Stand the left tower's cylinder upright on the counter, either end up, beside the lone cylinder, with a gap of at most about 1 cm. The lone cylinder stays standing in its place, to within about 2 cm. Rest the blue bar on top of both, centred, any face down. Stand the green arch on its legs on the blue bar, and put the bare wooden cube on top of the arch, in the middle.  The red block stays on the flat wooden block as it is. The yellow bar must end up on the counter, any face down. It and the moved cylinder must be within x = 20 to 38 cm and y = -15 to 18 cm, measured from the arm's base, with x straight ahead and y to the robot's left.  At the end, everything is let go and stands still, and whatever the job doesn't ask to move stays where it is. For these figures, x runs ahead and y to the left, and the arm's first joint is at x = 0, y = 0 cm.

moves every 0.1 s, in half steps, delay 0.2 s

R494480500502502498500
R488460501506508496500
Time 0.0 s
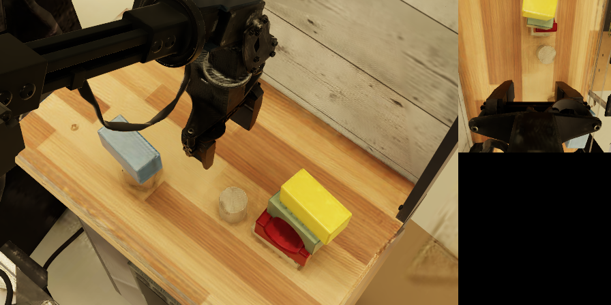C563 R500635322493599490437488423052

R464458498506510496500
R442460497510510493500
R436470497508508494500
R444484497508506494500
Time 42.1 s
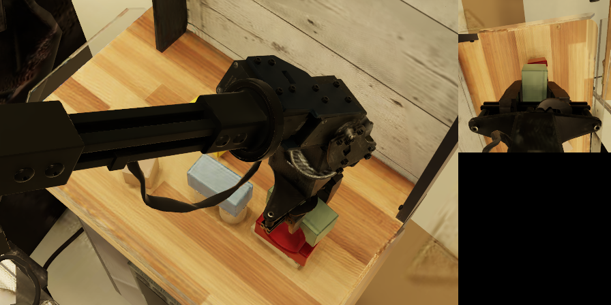C563 R518634304498600500427498431028

hold
hold
hold
R480490509500496500490
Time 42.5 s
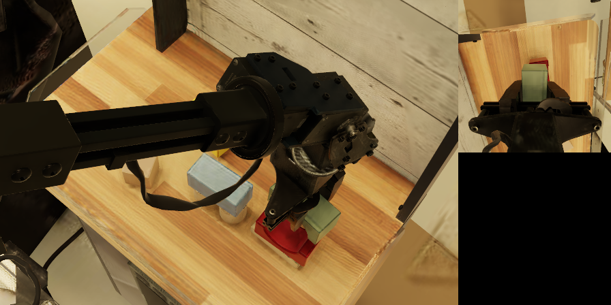C563 R518633304498600500427499431028

R463482516498490500490
R445488527498486500490
R432498536498482502490
R432504534496484502490
R447504527498488500490
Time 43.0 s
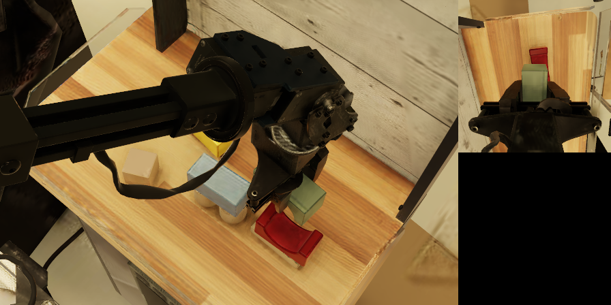C563 R511630309499600501432500427028

R459512518498488500490
R467518514498490502490
R471518512498492502490
R477516511498494500490
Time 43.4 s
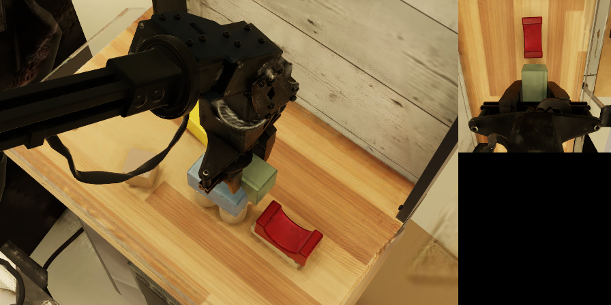C563 R502631313497600498437497422028

R480516509
R488518507
R492522502
R496522500
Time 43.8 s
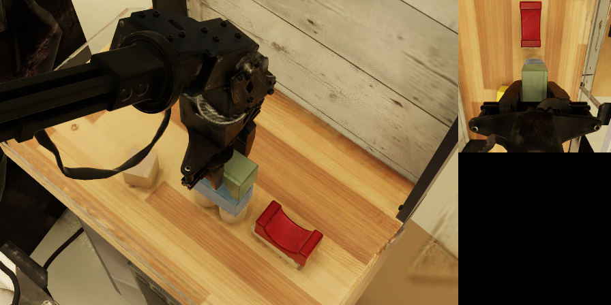C563 R500632314498600499439498421028

R494522498
R494518500
R496514500
R496512500
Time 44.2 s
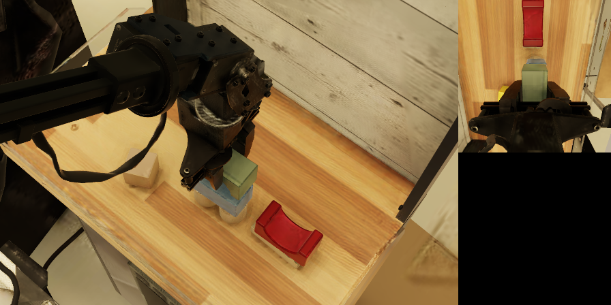C563 R500633315499600500439500421028

R494510500
R496508500
R494510500
R496506500
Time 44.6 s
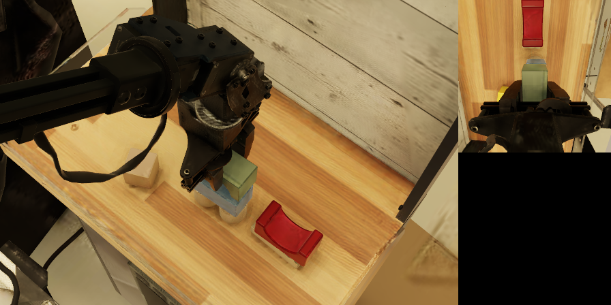C563 R500634315499600500439499421028

R498504500
hold
hold
hold
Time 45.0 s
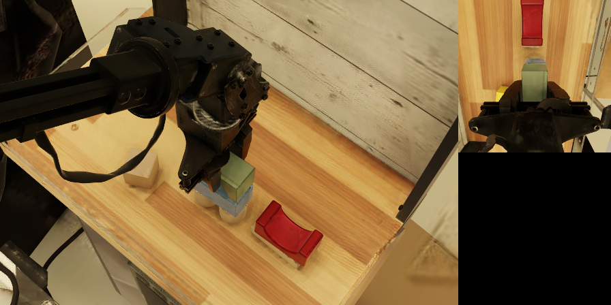C563 R499635315499600499439499421028

hold
R500502500
R500506500
R500504500500500500514
R500502500500500500513
R498502500500500500510
R498502500
R500500500
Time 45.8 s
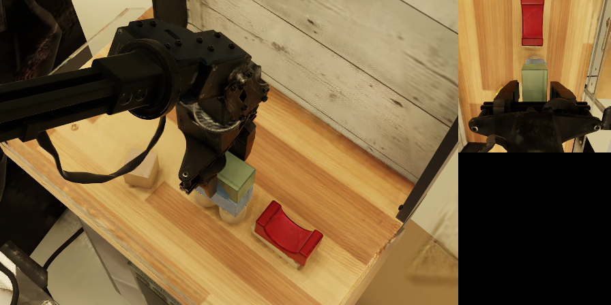C563 R499635315499600499439499421040

hold
R500470504502492498512
R500442508504486498512
R481440515504478498507
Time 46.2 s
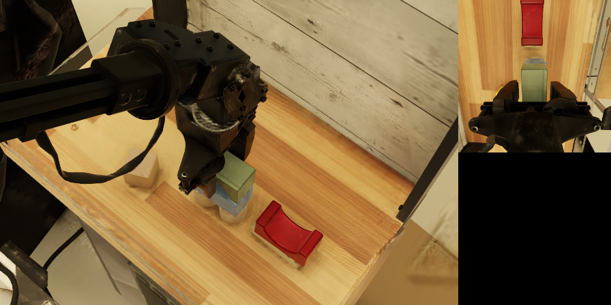C563 R499635315499600499439498421045

R461446522504476498500
R443484525502474500500
R441514525502472500500
R439528521500474500500
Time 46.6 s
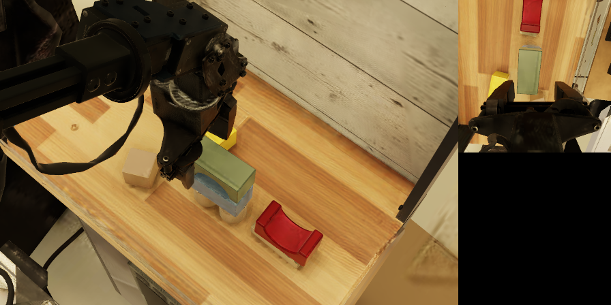C563 R492628317498600498451497413051

R459520512500484500500
R470524510500484500500
R476530509502486502500
R474532507500486502500
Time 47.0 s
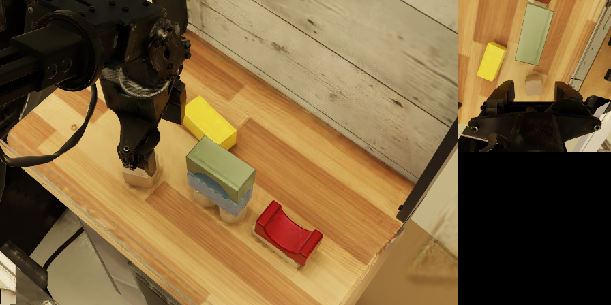C563 R484633321500600500465500406051

R478530505498488502500
R482524505498488502500
R486516505500490502500
R490514503500492500500
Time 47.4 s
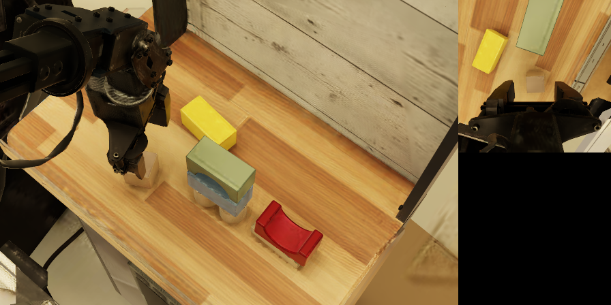C563 R481638322500600499471499404051

R492514500500494500500
R494516500498494502500
R496516500498492502500
R496516502500492500500
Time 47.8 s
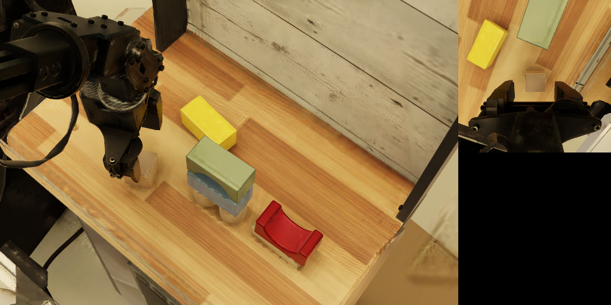C563 R479640323500600499474499403051

R496510502
R496504500
hold
hold
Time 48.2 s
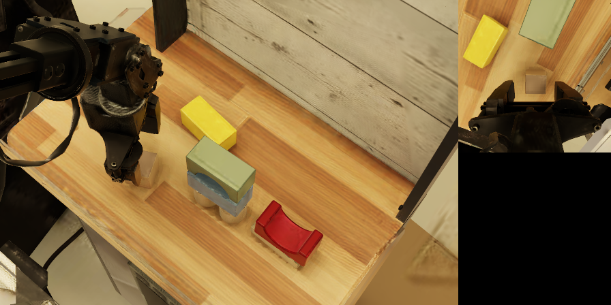C563 R479642323500600499476499403051

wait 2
R500514500
R502528498
R500534496
R498532498
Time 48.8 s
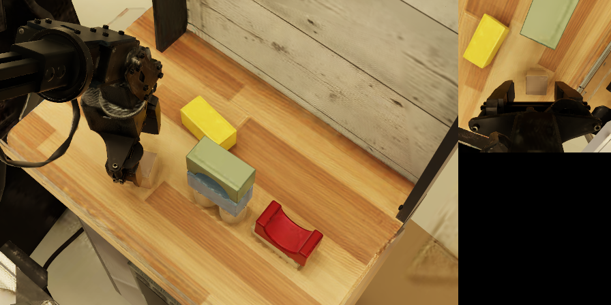C563 R479646323500600500478500402051

R500524498
R500520498
R500510500500500502469
R498504500500500502469
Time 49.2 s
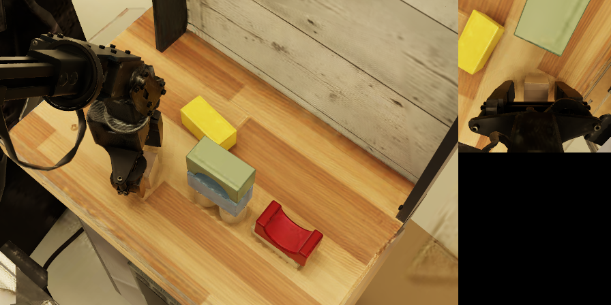C563 R479650323500600499478499402045

R500500500500500500481
R500500500500502500492
R502500500500502500492
R502500500500500500492
